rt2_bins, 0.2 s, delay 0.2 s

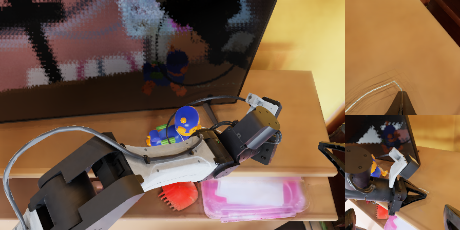R 244 -312 216, 64 65 -41, 57 -76 -32, 85. L 333 -250 39, 47 -64 -60, -58 -74 34, 0. Camera 8 3 721, 48 -4 -87, -2 -100 4

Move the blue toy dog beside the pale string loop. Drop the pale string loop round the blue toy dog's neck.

0 128 128 128 128 128 128 34 128 128 128 129 127 127 255
